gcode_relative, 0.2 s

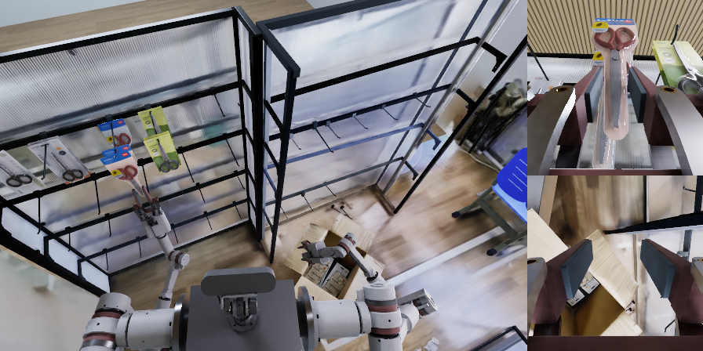R 349 -251 652, 32 30 -90, 88 25 40, 48. L 439 366 1106, 42 18 89, 33 -94 3, 26. Camera -124 -36 1995, 57 -4 -82, -5 -100 1

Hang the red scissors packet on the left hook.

T1 G91 G1 X0.0 Y0.0 Z0.0 A0.0 B0.0 C0.0 S48.2
T2 G91 G1 X6.5 Y1.0 Z-6.2 A0.0 B0.0 C0.0 S0.3
